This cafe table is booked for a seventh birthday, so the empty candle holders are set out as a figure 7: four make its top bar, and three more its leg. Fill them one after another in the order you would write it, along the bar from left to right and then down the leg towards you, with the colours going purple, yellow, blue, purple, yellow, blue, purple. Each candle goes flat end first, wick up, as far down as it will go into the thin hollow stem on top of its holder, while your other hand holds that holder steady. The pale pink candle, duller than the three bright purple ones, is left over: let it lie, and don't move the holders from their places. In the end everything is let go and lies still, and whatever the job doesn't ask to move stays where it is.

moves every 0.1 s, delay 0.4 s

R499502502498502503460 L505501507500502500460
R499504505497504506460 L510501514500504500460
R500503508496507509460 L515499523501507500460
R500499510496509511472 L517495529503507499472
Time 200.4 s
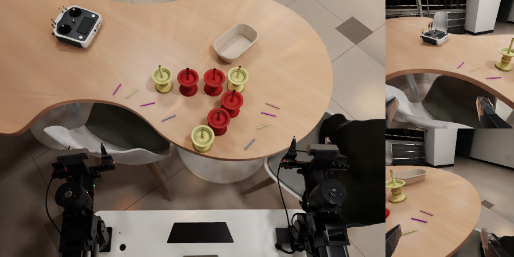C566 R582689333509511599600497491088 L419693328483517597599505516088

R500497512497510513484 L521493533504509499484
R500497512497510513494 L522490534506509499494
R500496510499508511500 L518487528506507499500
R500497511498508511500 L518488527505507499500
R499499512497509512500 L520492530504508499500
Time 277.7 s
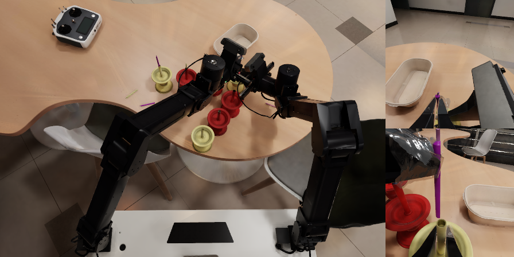C566 R534703402430526566568499573009 L536684399559527576579500438003

hold
L501503500
L502506501
L502506501
L501507500
L501511500
L501512500
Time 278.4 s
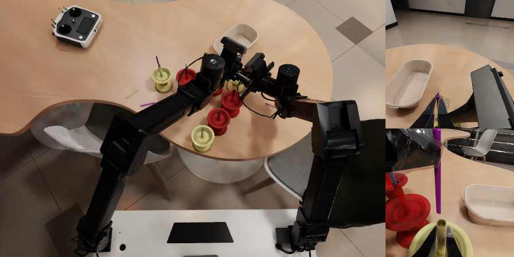C566 R534703402430526566568499573010 L536683399560526576579500438003

L501512500
L501511500
L501510500
L501510500
L501509500
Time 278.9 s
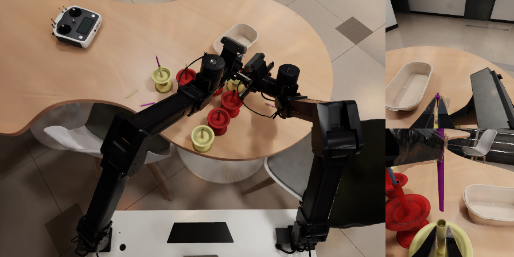C566 R534703402430526566568499573010 L537682399560525576579500438003

L501507499
L500504499
L500503500
hold
hold
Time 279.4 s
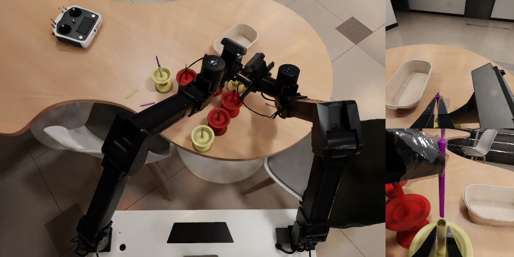C566 R534703402430526566568499573010 L537684399560526576579500438003

hold
hold
hold
hold
L500502501
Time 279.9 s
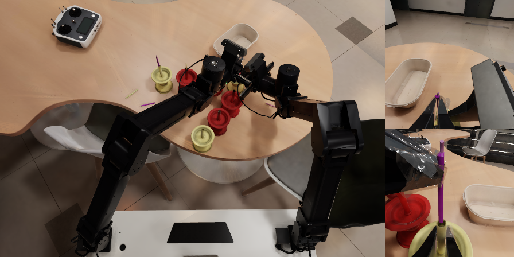C566 R534703402430526566568499573010 L537685399560526576579500438003

L500503501
L500506500
L499507500
L499506500
L499504500
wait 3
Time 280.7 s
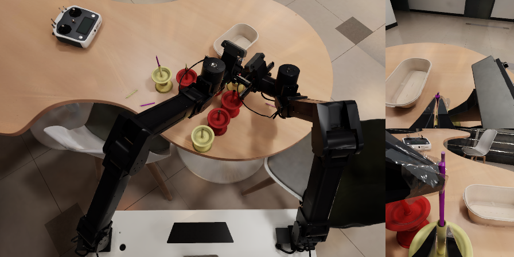C566 R534703402430526566568499573010 L537687399560526576579500438003

hold
hold
L500500500500500500518
L500500500500500500518
L500500500500500500513
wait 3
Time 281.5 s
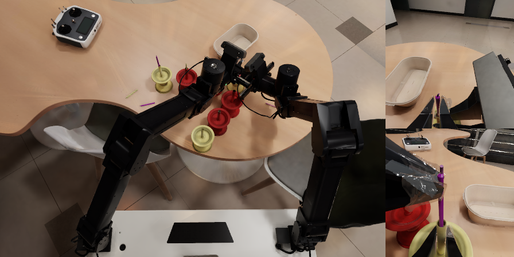C566 R534703402430526566568499573010 L537687399560526576579500438012

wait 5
L492496495495498497500
L484493490491496493500
L476488487487494490500
L473483487486494488500
L468487488483493488500
L467491487482493488500
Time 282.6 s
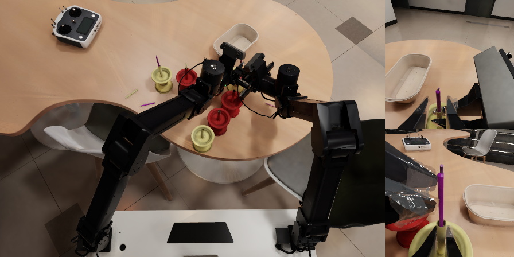C566 R534703402430526566568499573010 L536689398559527576579498438019

L468494487481493488509
L468496487480493488509
R500500500500500500519 L469498488480493488506
R500500500500500500519 L469500489480492488500
R500500500500500500515 L470503491481492488500
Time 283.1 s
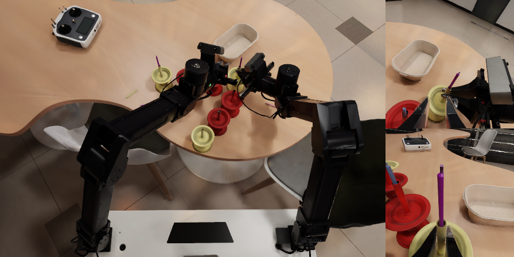C566 R534703402430526566568499573010 L522683391556535575583470452021

L471504491481491488500
R505499491 L472505492481491488500
R510499482499499500500 L473505493481491489500
R510498472499498500500 L473507494481491489500
R508499465499497501500 L474508493481490489500
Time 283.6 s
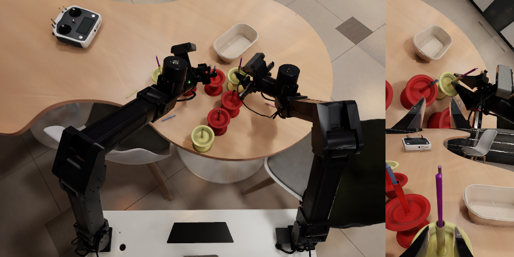C566 R534703402430526566568499573027 L507681387553545572580445476028

R505499476 L484506494487494493500
R503499476500497500500 L485505495488493493500
R502500469499497500500 L481506495486492492500
R502501475 L486505495489494494500
R496501479499498500500 L483506496488492494500
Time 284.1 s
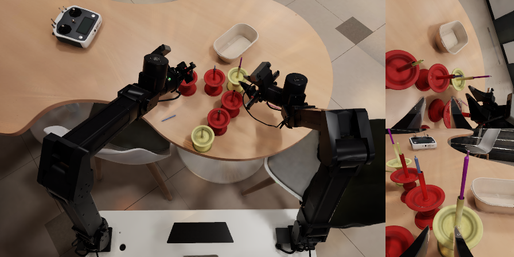C566 R537703391428527564567501574026 L494684385550554567571429505028

R490502477499499500500 L480508496485490492500
R482501479499499501500 L476510495483489490500
R478501487499501501500 L472511497482487491500
R487501496 L474511496483487491500
R496501500 L475512496483487491500
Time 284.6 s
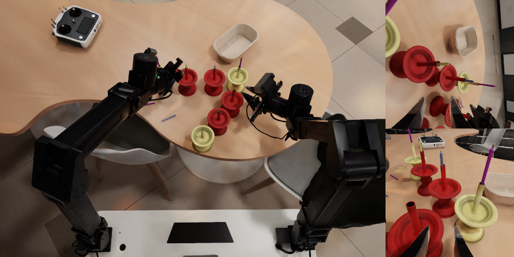C566 R537702379426528561564503577026 L486686384548560564562425525028

R502502502 L475512498483487491500
R502502501 L474514498483486491500
R502502501 L474516499483486491500
R502502501 L474518499483486492500
R501501501 L475518500483485492500
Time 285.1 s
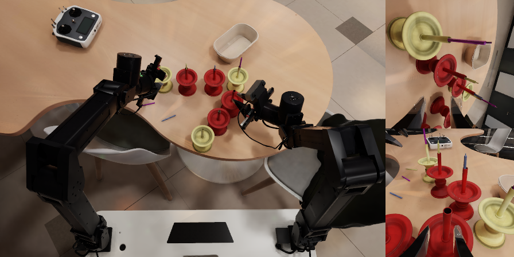C566 R531702374425528560563504577027 L473691384543569558543427554028

L476518500484485492500
L477518501484485492500
L478518501484484493500
L479518501484484493500
L480518500484483493500
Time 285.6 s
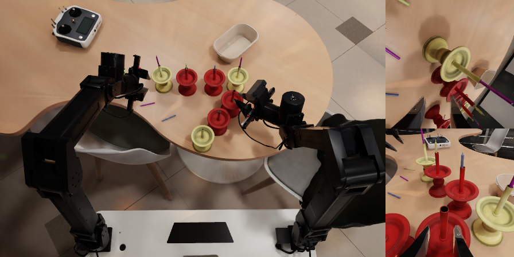C566 R531702374426528561564504577027 L459698385539576552519439577028

L481518500484483493500
L483517501484483494500
L485517501484482494500
L486516500484481494500
L488515499484481495500
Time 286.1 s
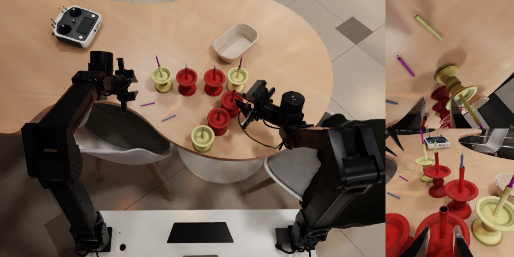C566 R531702374426528561564504577027 L448706387535583544492455589028

L489514499485480496500
L491513499485480496500
L492512499485480496500
L495508497489487497500
L496508496490489498500
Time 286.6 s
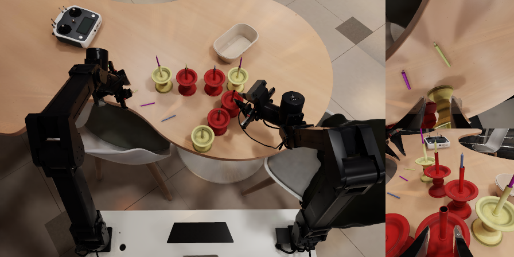C566 R531702374426528561564504577027 L441713389531588536464476590028

L496508497491489498500
L495508497491489498500
L495508497491489498500
L495507498492490498500
L495508497492491499500
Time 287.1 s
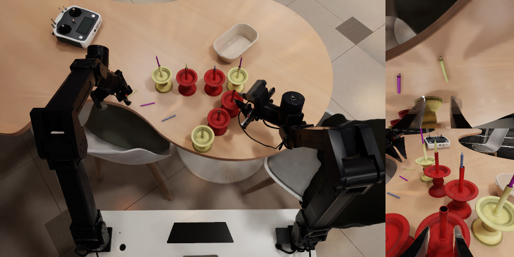C566 R531702374426528561564504576027 L438717391527591530444490582028

L496507496493493499500
L498505495495496499500
L499503495496498499500
L500502495497499499500
L501502495497499499500
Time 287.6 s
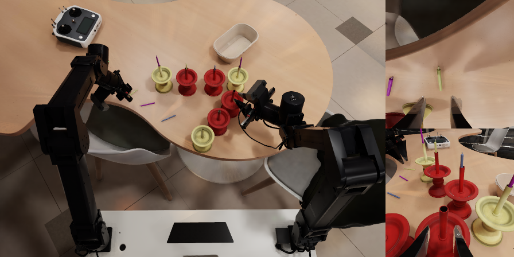C566 R531702374426528561564504576027 L435719392526593526433497575028

L501502495
L501502495
L500501496
L500501497
hold
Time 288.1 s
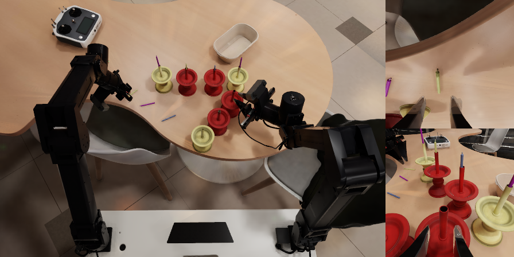C566 R531702374426528561564504576027 L435720392525593525431499573028

hold
hold
R498501502 L501504500
R496503504 L501508501
R494503505 L502513502
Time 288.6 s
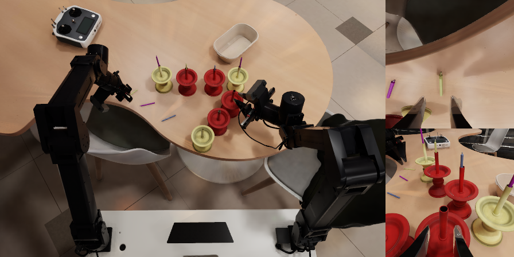C566 R531702374426528561564504576027 L435720390525594523431501572028

R494501506 L502513502
R495500506 L502510503
R495500505501500500495 L502508503501500500493
R496501504500500500495 L501508502501500501493
R496501504 L501509501501500501495
R497500503 L501506501
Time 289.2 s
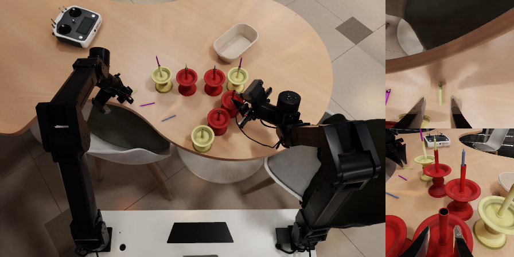C566 R529704376426529561564504577027 L435724391525594523430501572028

R498500502 L501505501
R499499502 L500506501
R499499502501500500477 L500506500500500500479
R499499501501500500477 L500505500500500501479
R499499501501500500489 L499505500499500502490
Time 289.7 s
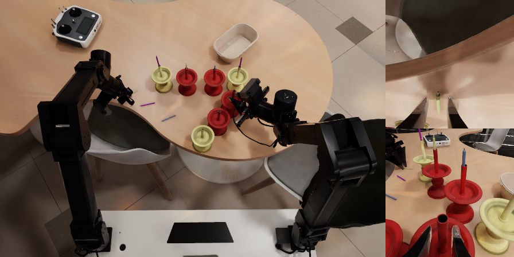C566 R528705377426529560564505577023 L435727391525594524430501571022

R500499501501500500490 L498506500
R500499500501499500490 L497506499
L497505499
L497505499
L497505499
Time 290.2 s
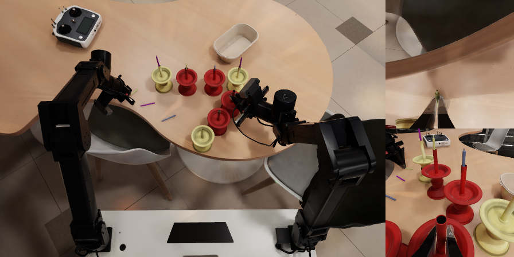C566 R527705378426529561564504576011 L436727391527593524430502572003

L497505499
L497505499
L497505500
L497504500
L497504499
L497504499
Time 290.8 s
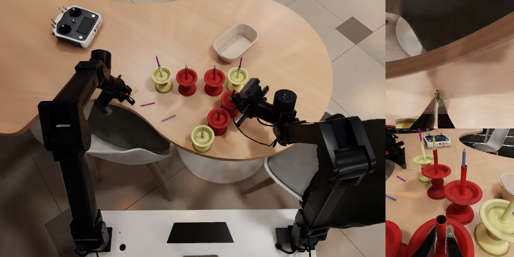C566 R527705378426529560564504577011 L436727391527593524430502572003

L497505499
L497505499
L497504499
L497504499
L497505499
L505499494503506502498
L513494488506512503498
L522489483508517504498
L531483481508519502498
L534478486511520501498
L533473491514521501498
L534472493515521502498
L535472492515521502498
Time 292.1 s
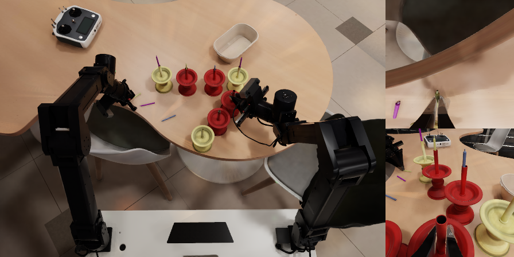C566 R527705378425529560564504577011 L440727387525593526440494580003

L536473492515520502498
L535473493515520503498
L533473495515520503498
L533474495515520503498
L532475495515519504498
